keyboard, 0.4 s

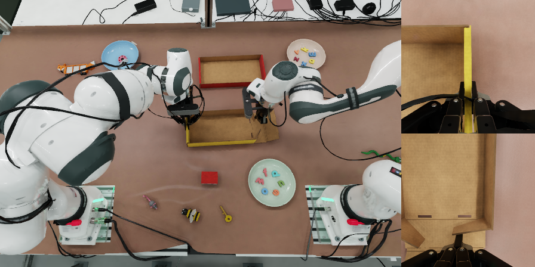R 242 877 383, -1 100 0, -5 0 100, 0. L -81 891 342, 3 88 -48, -100 1 -4, 10. Camera 938, -2 94 33, 100 2 0

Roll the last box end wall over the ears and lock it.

R> d21 r11 s4 k4 e14 j4 L> x10
